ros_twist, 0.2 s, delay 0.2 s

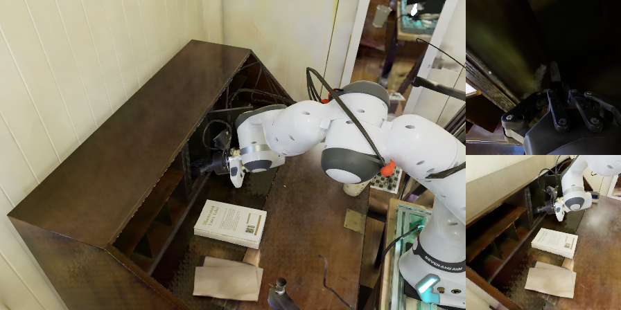R 788 -54 46, 91 32 -27, 18 -87 -45, 19. Camera 315 693 901, 27 -69 -67, -93 -37 0

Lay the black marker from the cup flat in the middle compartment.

twist: {linear: {x: -0.001, y: 0.001, z: 0.002}, angular: {x: 0.00, y: -0.01, z: -0.01}}
gripper: {position: 0.003}
